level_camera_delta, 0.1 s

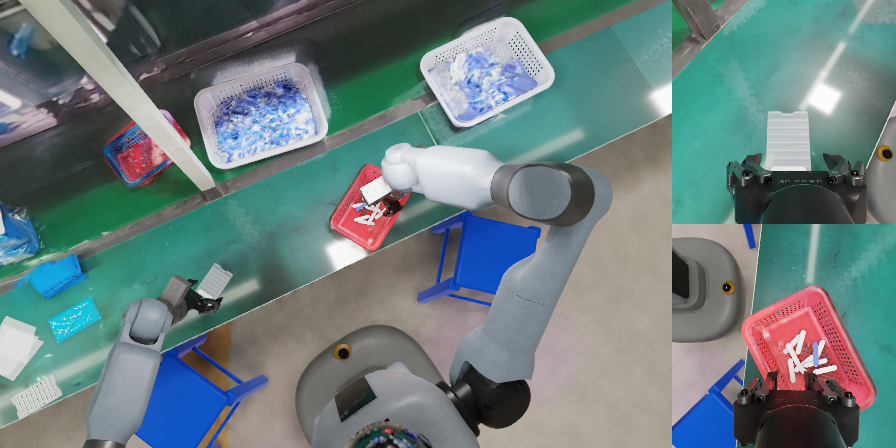R 125 1196 314, -6 100 -4, -51 0 86, 35. L -358 1281 99, 19 94 29, 84 0 -54, 85. Camera 1303, 0 98 22, 100 0 0

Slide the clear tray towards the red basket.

R494515518502465498482 L499512506500499501499
